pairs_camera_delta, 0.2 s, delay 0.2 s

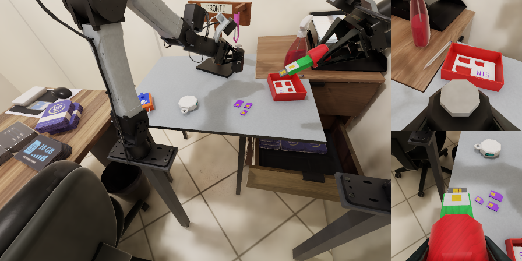R 287 -171 405, -70 44 56, 7 -74 66, 40. L 147 -268 628, 96 13 26, 11 65 -75, 40. Camera 438, -14 -67 -73

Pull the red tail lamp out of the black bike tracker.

R: position x=-5 y=+6 z=-4 rotation rx=-1.8 ry=-2.9 rz=+2.7 grip=-7 | L: position x=+24 y=+30 z=+58 rotation rx=+7.1 ry=+6.4 rz=+2.0 grip=-40
